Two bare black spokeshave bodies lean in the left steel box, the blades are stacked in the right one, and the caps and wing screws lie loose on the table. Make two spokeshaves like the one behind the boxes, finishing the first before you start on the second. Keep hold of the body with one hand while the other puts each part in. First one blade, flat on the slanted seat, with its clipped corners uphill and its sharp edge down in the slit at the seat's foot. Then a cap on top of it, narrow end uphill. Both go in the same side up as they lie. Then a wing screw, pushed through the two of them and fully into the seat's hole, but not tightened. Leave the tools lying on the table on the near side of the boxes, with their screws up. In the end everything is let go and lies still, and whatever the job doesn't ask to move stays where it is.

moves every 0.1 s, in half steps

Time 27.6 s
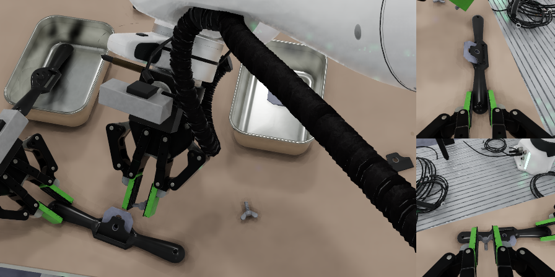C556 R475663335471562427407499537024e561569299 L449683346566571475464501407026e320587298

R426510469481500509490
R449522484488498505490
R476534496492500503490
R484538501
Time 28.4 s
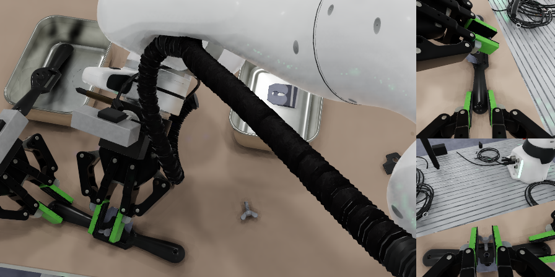C556 R465675333468554422407499537024e554578306 L449683346566571475464501407026e320587298

hold
hold
hold
hold
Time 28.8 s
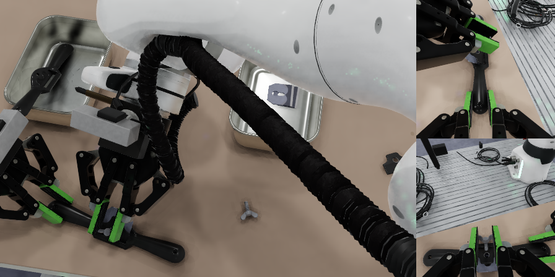C556 R465674333468554422407499537024e554578306 L449683346566571475464501407026e320587298

hold
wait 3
R500506502506498496490
R498514504514498493490
R496516502519498491490
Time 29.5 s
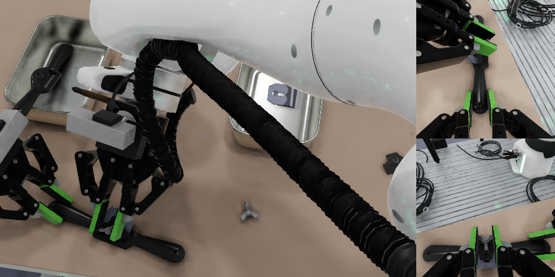C556 R465676334471560425407500536024e554578306 L449683346566571475464501407026e320587298

R500512500512500495490
R504508504
R507510510
R501508508
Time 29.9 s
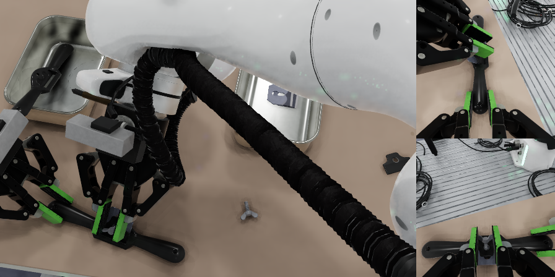C556 R466678334472562427407500536024e554577305 L449683346566571475464501407026e320587298

R498502504
R498498506
R502498506
R502498506
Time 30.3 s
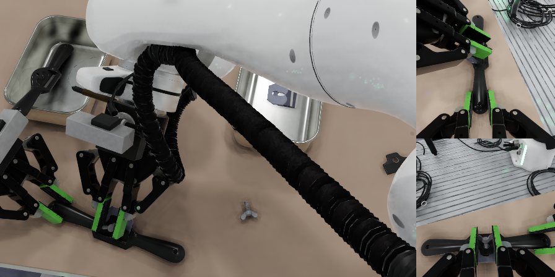C556 R466678335472562427407500536024e554578305 L449683346566571475464501407026e320587298

R502502504
R500504504
R500504502
R500504502
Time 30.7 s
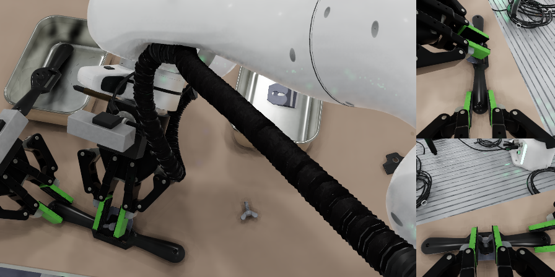C556 R466678336472562427407500536024e554578306 L449683346566571475464501407026e320587298

R500506502
R502506506496500502490
R502506506490500505490
R501506508486500505490
R500504506488500505490
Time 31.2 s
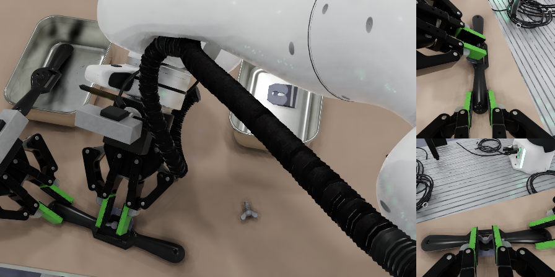C556 R467679337471557424407500536024e554581308 L449683346566571475464501407026e320587298

R500504506488500505490
R500506506494500504490
R500508506
R500508504
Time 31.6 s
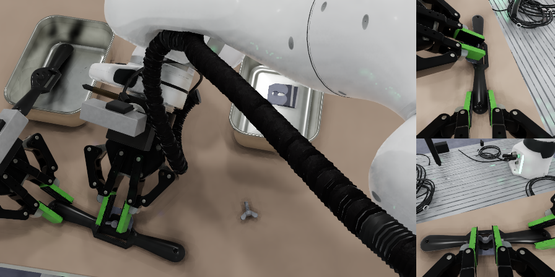C556 R467679338469552420407500536024e554584311 L449683346566571475464501407026e320587298

R500508502
R500508502
R500508502
R500508502
R500508502
R500508502
R500508502
R500506504
R502504506498500500490
R503506510
R503506512
R503506508
